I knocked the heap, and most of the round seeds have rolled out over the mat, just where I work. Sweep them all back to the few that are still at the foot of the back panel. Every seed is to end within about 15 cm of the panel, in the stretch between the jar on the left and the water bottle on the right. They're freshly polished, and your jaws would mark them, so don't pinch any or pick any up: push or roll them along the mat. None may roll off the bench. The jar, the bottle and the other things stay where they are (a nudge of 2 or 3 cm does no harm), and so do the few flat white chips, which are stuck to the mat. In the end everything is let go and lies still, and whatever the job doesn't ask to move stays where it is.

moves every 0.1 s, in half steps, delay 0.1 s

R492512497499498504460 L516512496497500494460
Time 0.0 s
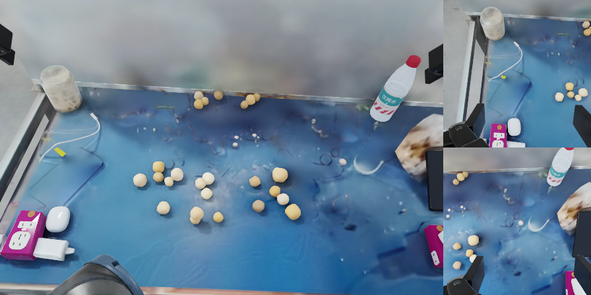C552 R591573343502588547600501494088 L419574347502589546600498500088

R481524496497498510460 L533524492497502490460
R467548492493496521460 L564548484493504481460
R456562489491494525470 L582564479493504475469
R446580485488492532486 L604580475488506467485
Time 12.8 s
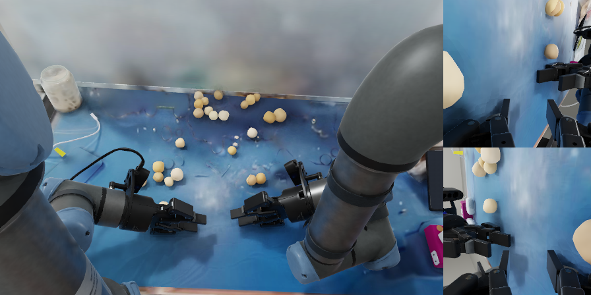C552 R516669334411546498546589501040 L497668331589546505546411503040

R500498595500506500500 L498500597500504500500
R501498599 L497500603
R500498597500504502500 L499500603
R502498596 L499500603
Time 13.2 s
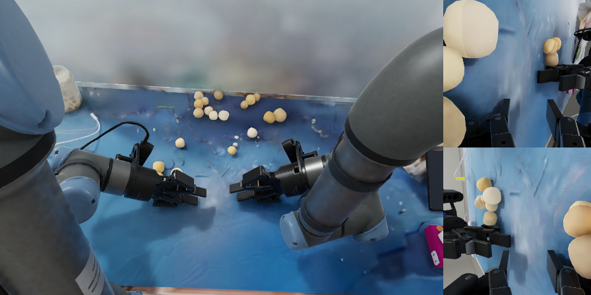C552 R516668351411546501546589499040 L497668349589546503546411502040

R502500595500504500500 L499500605
R504500594 L499500605
R502500595 L499500605
R504500596 L499500603
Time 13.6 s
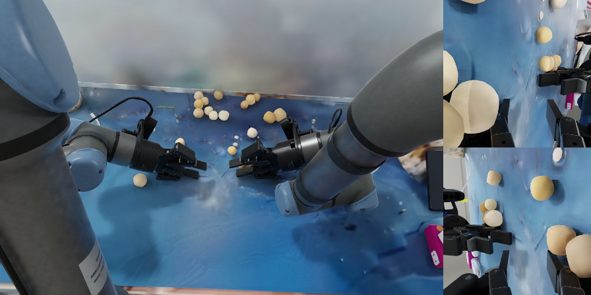C552 R516668369411546502546589499040 L497668368589546503546411502040

R502500595 L499498605
R504502592 L499498605
R504502592 L499500605
R504502592500498500500 L499500605500496500500
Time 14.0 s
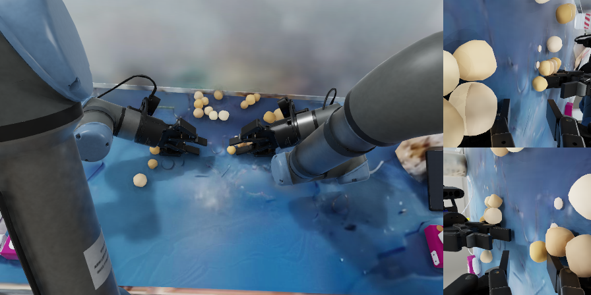C552 R516668386411546502546589499040 L496668387589546503546411502040

R502502593500496500500 L500500607
R501502585 L499500599
R502502576500496500500 L496500591500496500500
R501502558 L497500569
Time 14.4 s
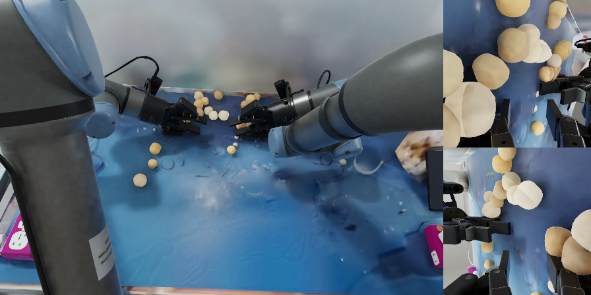C552 R516668402412547501547588500040 L496668405589546505546411503040

R500500544500496500500 L497500555
R501492520 L501490526
R501482506 L501482508
R503462490 L503460490
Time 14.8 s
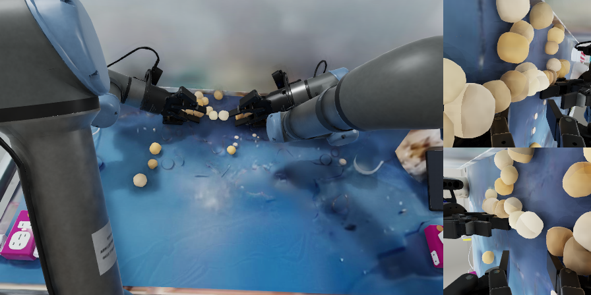C552 R516667408412547499547588501040 L496667412589546506546411504040

R502442486 L502444484
R502432482 L501432480
R500434482500502502500 L499434480
R500458488 L500460488
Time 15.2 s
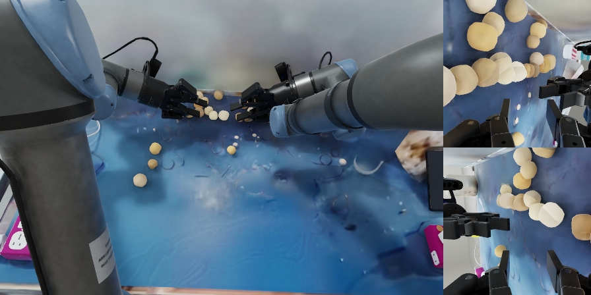C552 R517657405411547499547589500040 L496656408589546506546411504040

R499480494 L499482494
hold
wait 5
R497498490 L495498480
R492496481 L489496461
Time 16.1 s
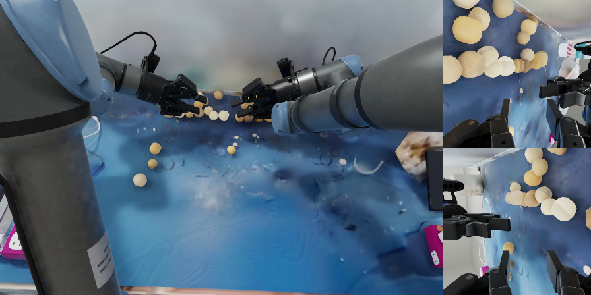C552 R516654404411546500546589500040 L496654407589546506546411504040

R485494462 L478494424
R482492452 L473492403
R478494438 L466494375500498500500
R476496437 L465496367
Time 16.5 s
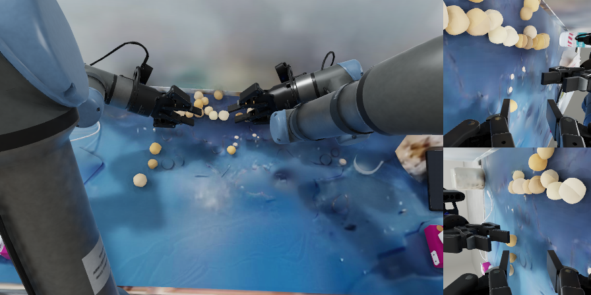C552 R513653396411546500546589500040 L491653390589546506546411504040

R473504431 L462502360500496500500
R473506433 L462504360
R476510439 L463510372
R479512444500498498500 L467510385500498500500
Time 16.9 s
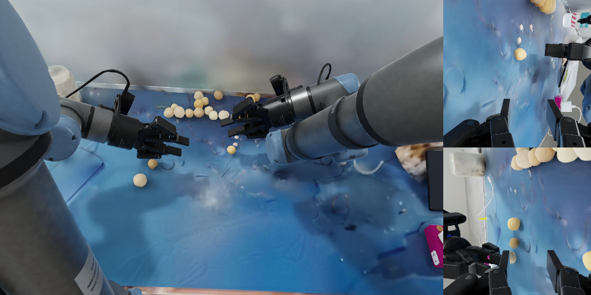C552 R509654383411546500546589500040 L484654364588546508546411505040

R485512460 L477510418
R490508471 L484508442
R496504488 L493506475
R498502496 L497502490
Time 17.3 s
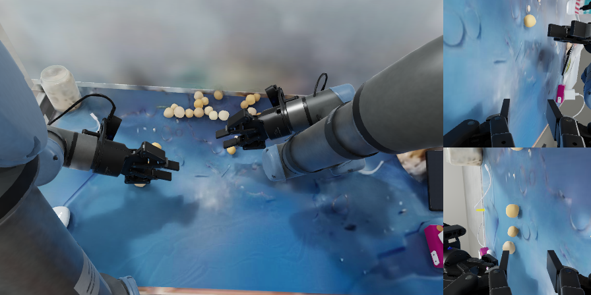C552 R507655377411546499546589500040 L481655352588546509546411505040

hold
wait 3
R501512490 L501510492
R499522480 L502520482
R501540474 L501538474
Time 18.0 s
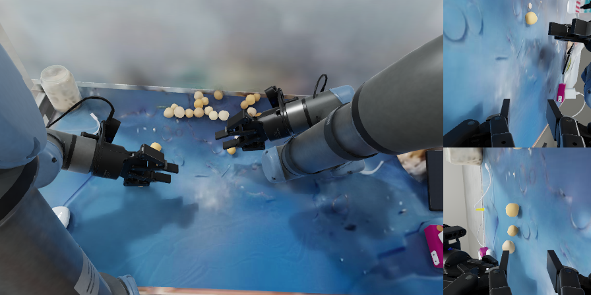C552 R506657376411546499546589501040 L481657351588546509546411505040

R499550478 L501548476
R500554486 L502550484
R501548492 L503546492
R502534500 L500532500
